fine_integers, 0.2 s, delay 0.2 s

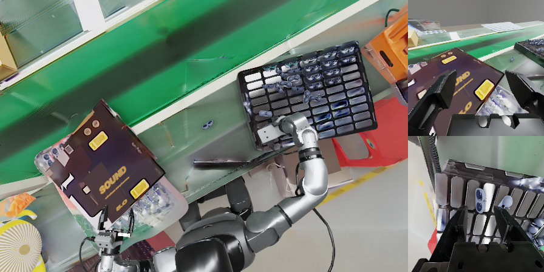R 251 -319 93, 4 17 -98, 99 11 6, 43. L 164 276 203, 89 -39 -24, -40 -92 4, 80. Camera 287 -93 1032, 2 3 -100, -33 -94 -3
25087,-31871,9326,-20241,-22826,-2339,4272,16401,27561,20286,22341,-4221,17306,7980

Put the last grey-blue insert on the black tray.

26738,-27277,9986,-20041,-23195,-2378,4356,16396,27556,20292,22342,-4229,17303,7980
